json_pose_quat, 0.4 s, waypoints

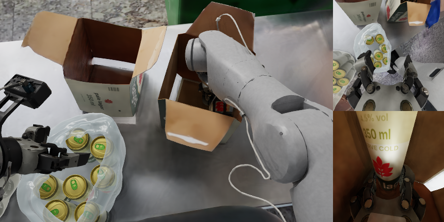R 531 -194 27, -6 -24 -97, 24 94 -24, 61. L 345 170 332, 24 -48 -84, -48 -81 33, 85. Camera 180 7 912, 35 -4 -94, -12 -99 0
{"right": {"position": [0.531, -0.194, 0.027], "rotation": [0.013, -0.123, -0.985, 0.122], "gripper": 0.061}, "left": {"position": [0.345, 0.170, 0.332], "rotation": [0.216, 0.936, -0.214, 0.178], "gripper": 0.085}}

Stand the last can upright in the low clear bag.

{"right": {"position": [0.543, -0.168, 0.187], "rotation": [0.004, -0.184, -0.982, 0.033], "gripper": 0.032}, "left": {"rotation": [0.217, 0.936, -0.214, 0.177], "gripper": 0.086}}
